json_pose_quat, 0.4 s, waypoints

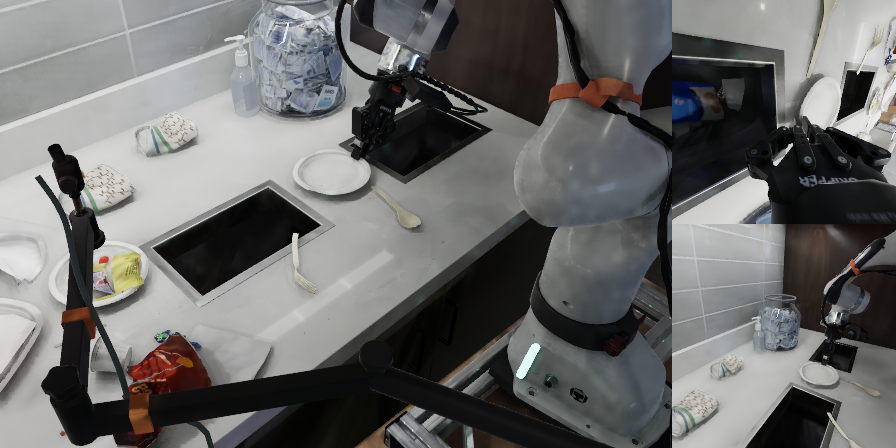R 546 -111 25, -3 56 -83, -2 83 56, 10. Camera -218 600 726, 58 -49 -65, -64 -77 1
{"arm": {"position": [0.546, -0.111, 0.025], "rotation": [0.012, 0.016, -0.956, -0.293], "gripper": 0.010}}

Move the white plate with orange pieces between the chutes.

{"arm": {"position": [0.553, -0.116, 0.023], "rotation": [0.003, 0.011, -0.954, -0.300]}}
